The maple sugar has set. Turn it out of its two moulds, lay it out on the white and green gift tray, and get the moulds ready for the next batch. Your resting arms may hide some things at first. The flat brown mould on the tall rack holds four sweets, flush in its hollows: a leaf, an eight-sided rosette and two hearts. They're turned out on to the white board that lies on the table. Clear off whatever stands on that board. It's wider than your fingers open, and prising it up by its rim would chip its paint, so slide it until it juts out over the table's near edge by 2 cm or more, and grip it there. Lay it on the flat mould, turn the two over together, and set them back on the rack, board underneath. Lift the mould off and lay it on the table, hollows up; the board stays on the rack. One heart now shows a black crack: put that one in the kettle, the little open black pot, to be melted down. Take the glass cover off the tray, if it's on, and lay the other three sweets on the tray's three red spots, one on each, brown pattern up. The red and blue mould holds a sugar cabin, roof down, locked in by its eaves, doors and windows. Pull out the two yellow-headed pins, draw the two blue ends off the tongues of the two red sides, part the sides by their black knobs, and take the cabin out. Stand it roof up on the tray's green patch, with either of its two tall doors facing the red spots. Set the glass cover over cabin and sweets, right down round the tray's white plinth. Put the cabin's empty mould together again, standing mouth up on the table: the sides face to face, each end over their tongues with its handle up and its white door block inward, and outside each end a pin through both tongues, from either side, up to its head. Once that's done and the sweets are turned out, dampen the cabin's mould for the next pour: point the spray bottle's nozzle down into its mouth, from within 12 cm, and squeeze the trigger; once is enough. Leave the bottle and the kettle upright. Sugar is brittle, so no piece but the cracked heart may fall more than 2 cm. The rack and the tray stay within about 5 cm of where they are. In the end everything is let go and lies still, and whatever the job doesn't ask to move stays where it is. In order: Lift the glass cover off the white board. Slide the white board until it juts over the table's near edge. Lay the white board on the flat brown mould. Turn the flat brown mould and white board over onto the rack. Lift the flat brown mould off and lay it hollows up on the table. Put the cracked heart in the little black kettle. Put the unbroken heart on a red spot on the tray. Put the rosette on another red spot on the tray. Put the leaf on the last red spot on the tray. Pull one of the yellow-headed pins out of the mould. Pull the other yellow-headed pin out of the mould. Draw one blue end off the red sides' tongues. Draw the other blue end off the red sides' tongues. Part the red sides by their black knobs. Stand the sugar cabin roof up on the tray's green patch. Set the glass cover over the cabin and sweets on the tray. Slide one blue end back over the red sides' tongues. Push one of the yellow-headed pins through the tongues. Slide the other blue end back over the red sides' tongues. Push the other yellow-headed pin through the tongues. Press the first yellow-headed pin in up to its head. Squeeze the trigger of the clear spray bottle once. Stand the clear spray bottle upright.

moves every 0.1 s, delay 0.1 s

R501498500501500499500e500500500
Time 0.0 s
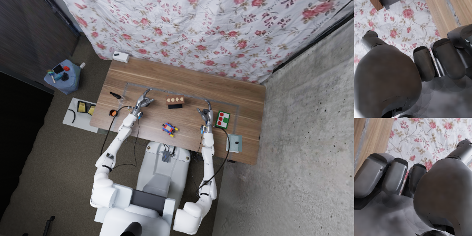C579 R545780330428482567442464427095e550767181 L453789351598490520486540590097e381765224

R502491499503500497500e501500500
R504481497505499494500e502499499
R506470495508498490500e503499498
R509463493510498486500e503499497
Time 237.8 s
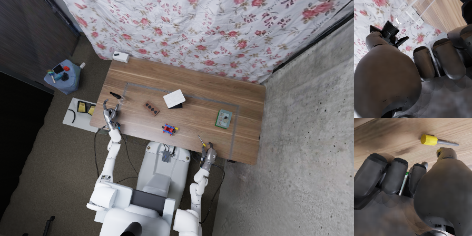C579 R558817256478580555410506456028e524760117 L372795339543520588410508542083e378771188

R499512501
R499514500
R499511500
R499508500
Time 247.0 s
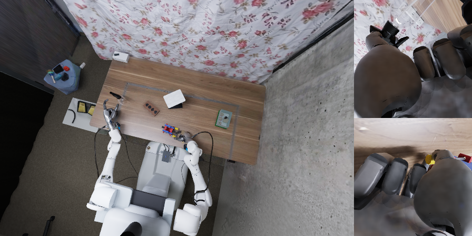C579 R494819274424563486459436436013e543771168 L372795339543520588410508542084e378771188

R496500502
R495500502
R496500501
R498500500
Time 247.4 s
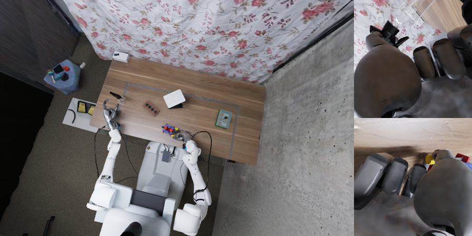C579 R492819275424563486459436435013e542772169 L372795339543520588410508542084e378771188

hold
hold
R500500500500500500514
R500500500500500500514
R500500500500500500510
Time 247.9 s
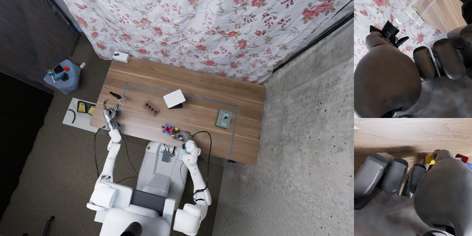C579 R492819275424563486459436435016e542772169 L372795339543520588410508542084e378771188

hold
hold
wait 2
R508490503
R516480505
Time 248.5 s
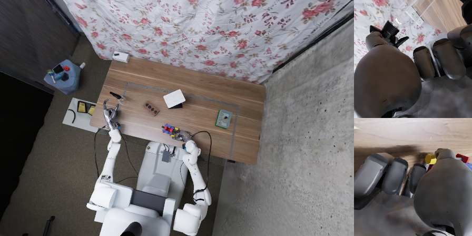C579 R492819275424563485459435436020e542772169 L372795339543520588410508542084e378771188

R525483514501504500488
R527492521501507500488
R526503524500508500495
R523506524500508500500
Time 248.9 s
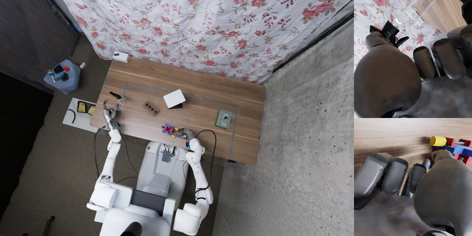C579 R501815280423563490456435438011e544770172 L372795339543520588410508542084e378771188

R519507520500507500500
R512504512500504500500
R504506509
R500509509500502500500
